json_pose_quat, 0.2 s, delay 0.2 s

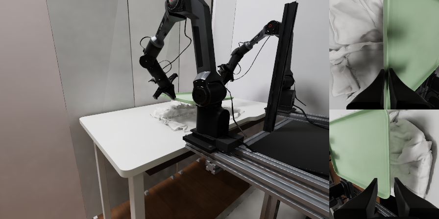R 301 -226 171, 0 62 -78, -2 -78 -62, 27. L 303 193 128, -3 -60 -80, 2 -80 60, 6. Camera -294 701 279, 76 -59 -27, -61 -79 0
{"right": {"position": [0.301, -0.226, 0.171], "rotation": [0.328, -0.945, 0.011, 0.005], "gripper": 0.027}, "left": {"position": [0.303, 0.193, 0.128], "rotation": [0.319, 0.948, 0.006, -0.016], "gripper": 0.006}}

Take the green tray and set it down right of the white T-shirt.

{"right": {"position": [0.300, -0.225, 0.173], "rotation": [0.335, -0.942, 0.010, 0.011], "gripper": 0.026}, "left": {"position": [0.305, 0.186, 0.138], "rotation": [0.333, 0.943, -0.003, -0.013], "gripper": 0.000}}
